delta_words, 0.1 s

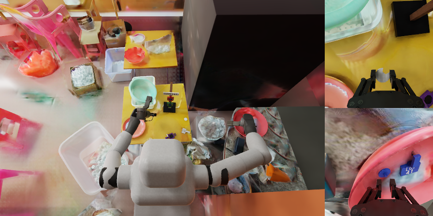R 664 1311 480, 39 91 14, 20 -24 95, 16. L -76 1310 613, 27 88 39, 96 -19 -22, 27. Camera 1414, 0 89 46, 100 0 0

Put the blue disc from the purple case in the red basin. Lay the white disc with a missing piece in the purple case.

R left 9 up 34 tipaway 0 open 1 L left 9 up 25 near 16 tipnear 5 ccw 2 tipright 12 close 5
